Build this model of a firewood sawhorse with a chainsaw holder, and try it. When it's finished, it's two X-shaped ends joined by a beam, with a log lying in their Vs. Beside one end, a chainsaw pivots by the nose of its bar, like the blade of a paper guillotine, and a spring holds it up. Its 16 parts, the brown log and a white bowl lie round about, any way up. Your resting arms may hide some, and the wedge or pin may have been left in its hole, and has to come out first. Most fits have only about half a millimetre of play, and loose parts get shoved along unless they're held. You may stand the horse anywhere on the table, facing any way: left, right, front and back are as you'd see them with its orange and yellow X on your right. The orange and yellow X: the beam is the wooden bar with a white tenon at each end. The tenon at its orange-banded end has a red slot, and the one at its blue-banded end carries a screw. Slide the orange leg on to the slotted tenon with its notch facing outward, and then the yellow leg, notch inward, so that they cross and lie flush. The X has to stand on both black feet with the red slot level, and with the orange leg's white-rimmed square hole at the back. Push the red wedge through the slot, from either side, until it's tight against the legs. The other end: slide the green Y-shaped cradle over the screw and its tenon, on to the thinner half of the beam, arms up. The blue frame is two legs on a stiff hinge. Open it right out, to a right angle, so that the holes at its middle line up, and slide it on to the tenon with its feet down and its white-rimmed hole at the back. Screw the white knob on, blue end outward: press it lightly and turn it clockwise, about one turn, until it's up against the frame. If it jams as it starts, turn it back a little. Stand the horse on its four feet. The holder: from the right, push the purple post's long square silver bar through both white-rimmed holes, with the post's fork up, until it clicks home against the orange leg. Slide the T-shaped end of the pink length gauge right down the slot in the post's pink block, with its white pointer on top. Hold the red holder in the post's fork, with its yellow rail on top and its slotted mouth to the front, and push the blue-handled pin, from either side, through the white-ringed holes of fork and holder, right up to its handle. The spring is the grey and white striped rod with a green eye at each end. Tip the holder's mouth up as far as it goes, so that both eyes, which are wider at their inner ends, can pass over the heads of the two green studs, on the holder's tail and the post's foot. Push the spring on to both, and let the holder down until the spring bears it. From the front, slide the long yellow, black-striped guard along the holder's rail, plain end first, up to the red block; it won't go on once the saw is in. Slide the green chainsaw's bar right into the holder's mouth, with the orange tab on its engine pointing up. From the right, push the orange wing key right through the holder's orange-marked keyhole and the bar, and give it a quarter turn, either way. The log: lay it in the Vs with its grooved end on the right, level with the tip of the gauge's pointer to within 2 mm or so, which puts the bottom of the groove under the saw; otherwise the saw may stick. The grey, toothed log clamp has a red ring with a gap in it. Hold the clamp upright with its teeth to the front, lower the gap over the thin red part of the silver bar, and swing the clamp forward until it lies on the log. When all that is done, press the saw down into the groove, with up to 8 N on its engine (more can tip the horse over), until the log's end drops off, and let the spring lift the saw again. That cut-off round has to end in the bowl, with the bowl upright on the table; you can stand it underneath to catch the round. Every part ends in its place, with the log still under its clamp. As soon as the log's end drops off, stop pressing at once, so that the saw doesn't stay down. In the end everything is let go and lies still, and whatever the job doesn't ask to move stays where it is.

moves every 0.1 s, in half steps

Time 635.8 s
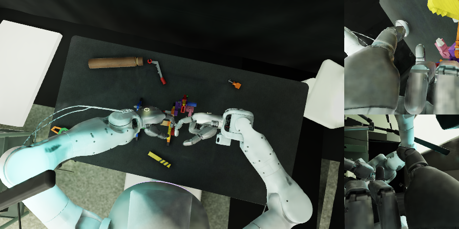C587 R512741245427493432562450439037e604735188 L501770252548573451538532587032e405682230

R492494491504504508500 L498504486507506498500
R489496488512508514500 L495508478510508498500
R487496487512510514500 L493508477508508496500
R491502492514512511500e507504482 L495508478508508496500
R497508497517514511500e505506484 L493510477510508498500
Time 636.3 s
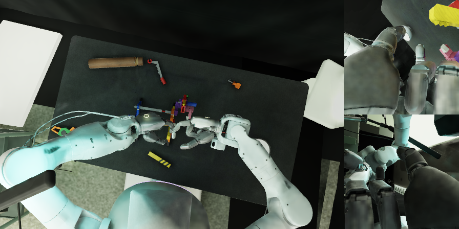C587 R509740242423491437561463430037e605738184 L500772247547575454545525586032e403683229

R498510499517514511500 L493510477510508498500
R498510499518514509500 L496508476508506496500
R499512502517514508500 L494510475509506495500
R499512502517514508500 L493510477509508495500
R500512500519514508500 L495510478508508496500
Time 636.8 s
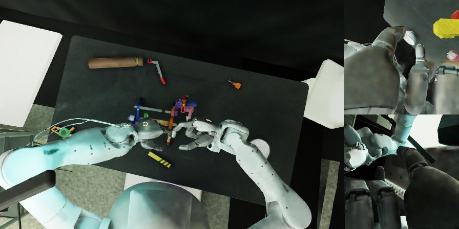C587 R508744243415494448552483416037e605741179 L498774240546578458552515584032e402684229

R502514501519514508500 L495512478508506499500
R500514503517514508500 L493512477508506499500
R500514503517514508500e491530480 L492514478508506496500
R499514502519514508500e488536477 L492516481507506498500
R499512502518514507500 L493516479507506498500
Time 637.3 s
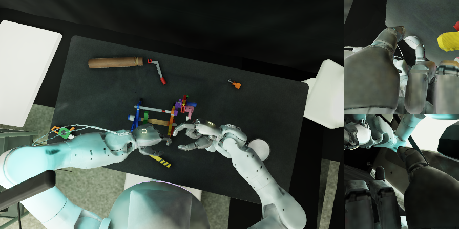C587 R508747244409496459541502409037e604747175 L496778234546580461557508582032e402685229

R500512503517514508500 L492516481507504498500
R500514500518514509500 L491518482506502499500
R500514500518514507500e485532480 L494518482506502499500
R499506502510508503500e484530482 L493520484506504499500
L491522485
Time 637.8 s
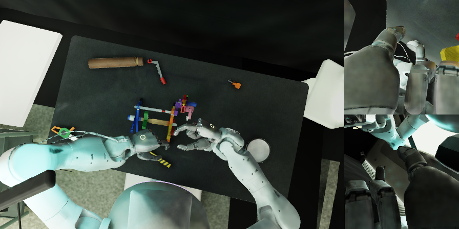C587 R509749244405495468531517406037e601753171 L494783230545582464559503580032e403687231

L491522485504500498500
L492522488506500499500
Re490516490 L490522490
Re487520487 L490522490502500501500
L492524491
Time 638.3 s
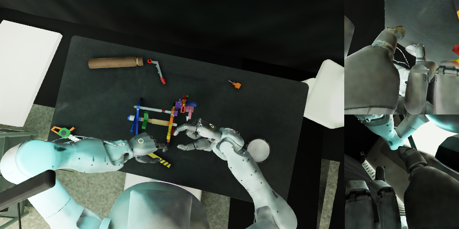C587 R508750244405495468531517406037e599756170 L491789227545583466559500581032e404690232

L493526492502500501500
L492524494503498503500
Re489516491 L491524492e484528497
Re486520489 L491524492502498501500e478534495
L491524495
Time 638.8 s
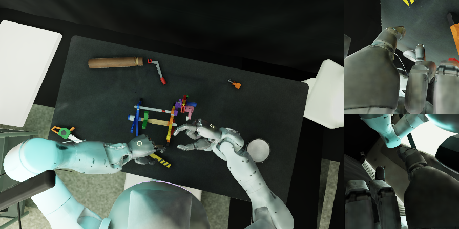C587 R508750244405495468531517406037e598758168 L489796225544584469558500581032e403696233

L491524495500498500500
L492526494502498501500
Re489514491 L492524494e484530495
Re486518489 L492522494502498501500e475532490
L493522497
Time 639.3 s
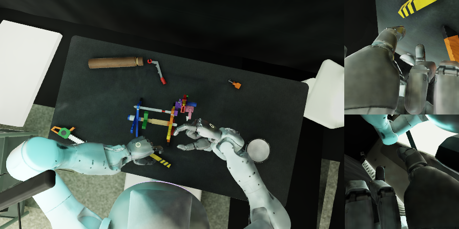C587 R508750244405495468531517406037e596760167 L487803224544585471556500583032e401703233

L494520495500498500500
L494516495
L495514496502498501500e482520491
Re485516490 L495514496e479522488
Re483520489 L494514498
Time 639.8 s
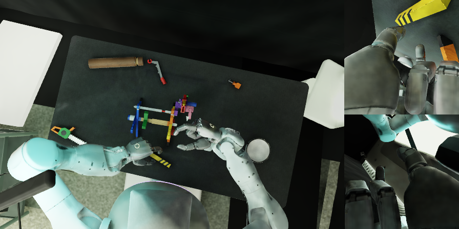C587 R508750244405495468531517406037e595762166 L485807223543586472555499584032e398707232

L496512499
L497508497500498500500
L498508496e485516490
L498508496e482516488
Re485516490 L497506497
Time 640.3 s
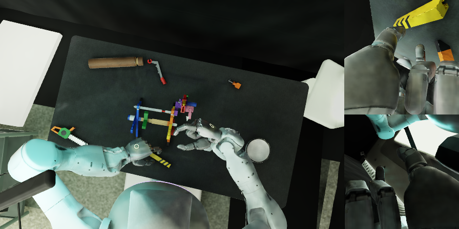C587 R508750244405495468531517406037e594763166 L484810223544586472554500584032e396711230

Re482518491 L497506497
L498508499502500501500
L498506499
L497506497e488512490
L497508497e484514487
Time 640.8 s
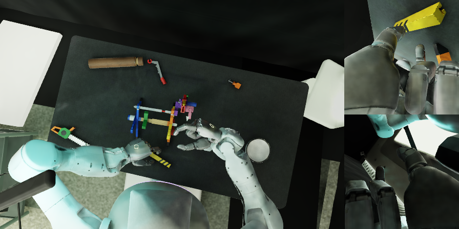C587 R508750244405495468531517406037e591765165 L484811222543586473554499584032e396712230

Re485514493 L497508497500498500500
Re482516491 L498506499
L498506499
L497506497
L498506499
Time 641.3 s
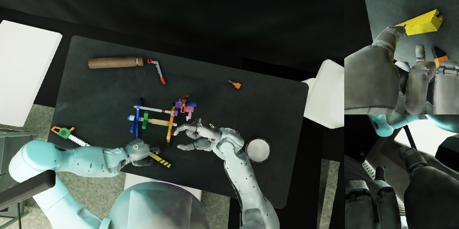C587 R508750244405495468531517406037e589767164 L483813222543586473553500585032e395714229

hold
Re491508495 Le491506492
Re491508495 Le491506492
hold
hold
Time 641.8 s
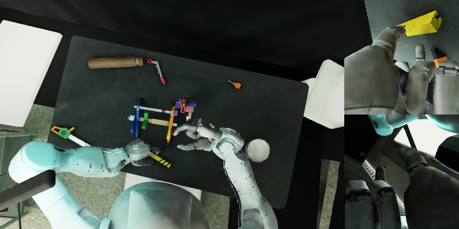C587 R508750244405495468531517406037e588768163 L483814222543586473553499585032e394715228

hold
L500504497
L498510499
L500510500
L501508498
L500508500500500500493
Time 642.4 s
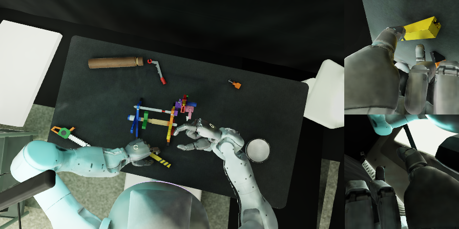C587 R508750244405495468531517406037e588768163 L483816222543586473553500585031e395717229

L500508500500500500493e493512492
L500508500e492514491
L500508500
L500508500
L500506500
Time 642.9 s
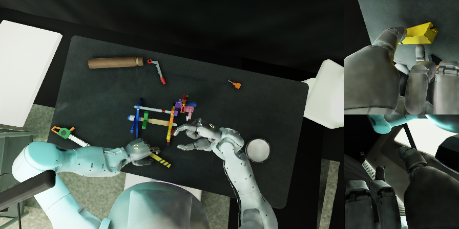C587 R508750244405495468531517406037e588768163 L483818222543586473553500585028e394719228

L501504498
L501506498
L500508500
L502508501e493512492
L502506501e492512491
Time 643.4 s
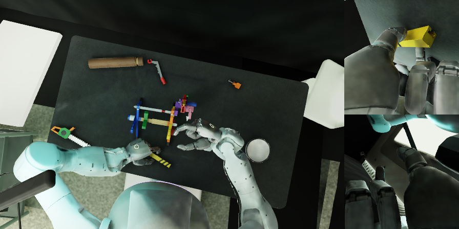C587 R508750244405495468531517406037e588768163 L483820222543586473553499585028e394721227

L498506499
L500504500500500500474
L500502500500500500474
L500500500500500500489
L500500500500500500489
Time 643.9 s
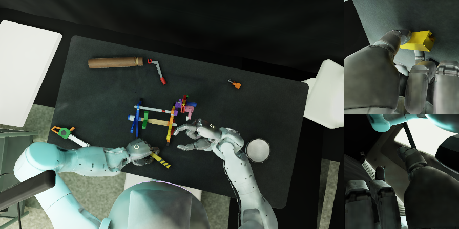C587 R508750244405495468531517406037e588768163 L483820222543586473553499585014e393721226

L500500500500500500489
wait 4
L502454501497500497490
L503410503494500498490
L504400511488498496490
L507400516479498491490
L511410519472500490490
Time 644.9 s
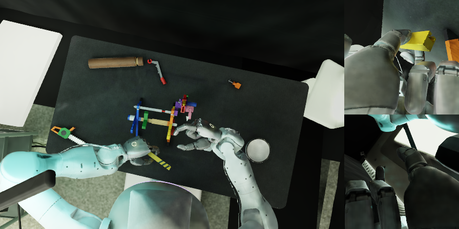C587 R508750244405495468531517406037e588768163 L484798224547579462553509584014e385709220

L512420520470502489490
L512430520469502488490
L512438520469500488490
L513442518470500489490
L513446518468500489490
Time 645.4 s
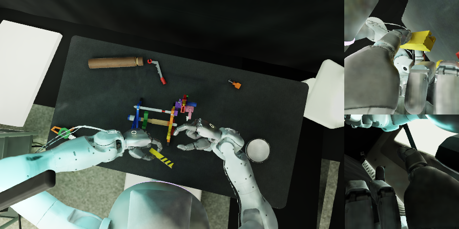C587 R508750244405495468531517406037e588768163 L488780228555558440556528578014e383705218

L512448517468500489490
L512450517469502488490
L513450518469502488490
L515450517468500489490
L513450516469500488490
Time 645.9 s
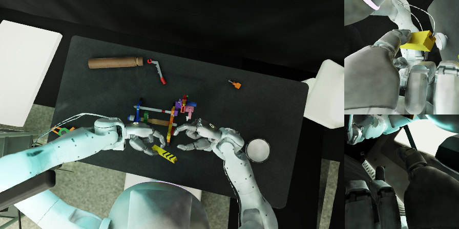C587 R508750244405495468531517406037e588768163 L492765233559530425560545566014e386704221

L512450517469502488490
L513452518468502489490
L515454517468500489490
L513460516469500488490
L513464516469502488490
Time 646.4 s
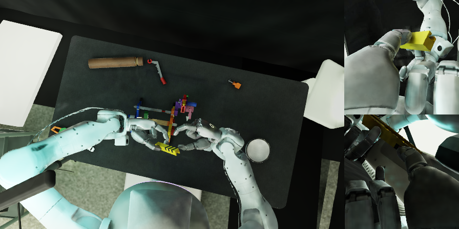C587 R508750244405495468531517406037e588768163 L495753238560499420567556550014e390704225

L508480512476502491490
L507494508485500496490e502524501
L505498507488500496490e498526499
L503500505488500496490
L505498504490500497490
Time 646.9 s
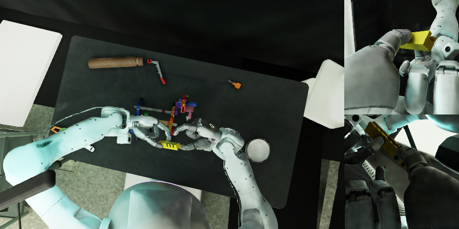C587 R508750244405495468531517406037e588768163 L497751240560485421570559541014e391709227

L503498503494500498490
L502502504494500498490
L502506504494500498490e498522499
L502506501494500498490e497524497
L502508501494500498490
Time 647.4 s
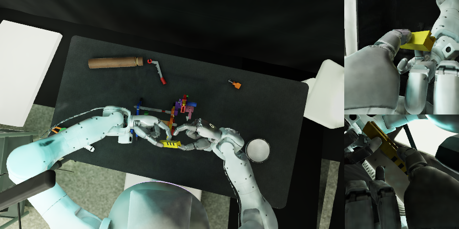C587 R508750244405495468531517406037e588768163 L497752241559480422571559538014e392712227

L503506503494500498490
L502506504
L500506503496500499490
Le498516496
Le497514495
